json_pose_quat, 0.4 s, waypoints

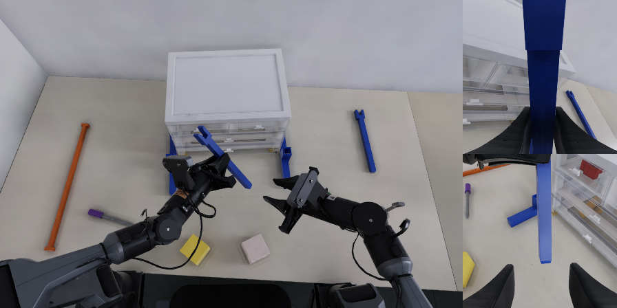R 227 -96 256, 40 76 -52, 89 -46 0, 42. L 292 32 285, 84 -47 -27, -26 -78 56, 16. Camera 10 -6 937, 41 2 -91, 5 -100 0
{"right": {"position": [0.227, -0.096, 0.256], "rotation": [0.255, -0.745, -0.451, -0.420], "gripper": 0.042}, "left": {"position": [0.292, 0.032, 0.285], "rotation": [0.326, 0.796, 0.044, 0.507], "gripper": 0.016}}

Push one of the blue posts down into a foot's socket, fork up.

{"right": {"position": [0.249, -0.054, 0.246], "rotation": [0.149, -0.778, -0.437, -0.426], "gripper": 0.045}, "left": {"position": [0.355, 0.159, 0.248], "rotation": [0.072, 0.810, 0.054, 0.579], "gripper": 0.000}}
